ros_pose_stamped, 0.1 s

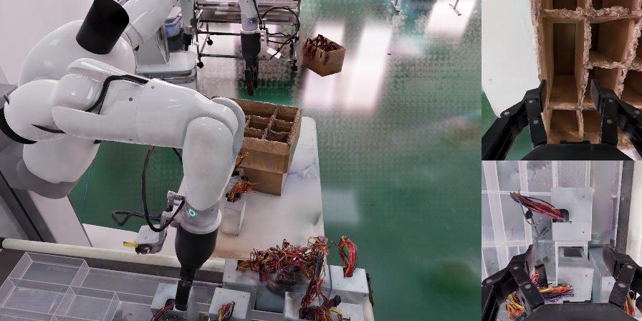R 358 -374 343, -19 -4 -98, -4 100 -4, 84. L 367 506 356, 7 1 -100, -12 -99 -1, 56. Camera 541 -732 1029, -14 75 -64, 98 18 0
right_pose: {position: {x: 0.3579, y: -0.3740, z: 0.3429}, orientation: {x: 0.018, y: -0.995, z: 0.020, w: 0.096}}
right_gripper: {position: 0.0835}
left_pose: {position: {x: 0.3668, y: 0.5061, z: 0.3559}, orientation: {x: -0.998, y: 0.061, z: -0.035, w: 0.005}}
left_gripper: {position: 0.0556}

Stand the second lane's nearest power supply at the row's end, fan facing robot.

right_pose: {position: {x: 0.3483, y: -0.3718, z: 0.3153}, orientation: {x: 0.019, y: -0.993, z: 0.019, w: 0.119}}
right_gripper: {position: 0.0840}
left_pose: {position: {x: 0.3665, y: 0.5063, z: 0.3558}, orientation: {x: -0.998, y: 0.061, z: -0.035, w: 0.005}}
